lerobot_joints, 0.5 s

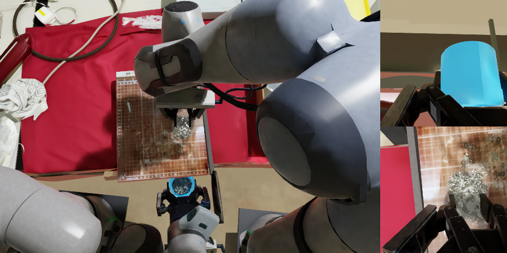R joints 17 13 20 -138 11 130 22, 290 24 60, -41 -3 -91, -11 99 1, 36. L joints -21 -78 -130 -162 -70 136 -83, 128 12 -12, 74 15 -66, -20 98 0, 72. Camera -1 -26 907, 31 3 -95, 10 -100 0
{"right_j1.pos": 16.7, "right_j2.pos": 12.8, "right_j3.pos": 19.8, "right_j4.pos": -138.2, "right_j5.pos": 10.6, "right_j6.pos": 129.6, "right_j7.pos": 22.1, "right_grip.pos": 41, "left_j1.pos": -21.5, "left_j2.pos": -77.7, "left_j3.pos": -129.9, "left_j4.pos": -161.7, "left_j5.pos": -69.9, "left_j6.pos": 136.5, "left_j7.pos": -82.6, "left_grip.pos": 82}

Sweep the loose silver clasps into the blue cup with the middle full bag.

{"right_j1.pos": 18.5, "right_j2.pos": 7.2, "right_j3.pos": 22.1, "right_j4.pos": -146.2, "right_j5.pos": 14.1, "right_j6.pos": 132.7, "right_j7.pos": 24.1, "right_grip.pos": 0, "left_j1.pos": -21.5, "left_j2.pos": -77.7, "left_j3.pos": -129.9, "left_j4.pos": -161.7, "left_j5.pos": -69.9, "left_j6.pos": 136.5, "left_j7.pos": -82.6, "left_grip.pos": 36}
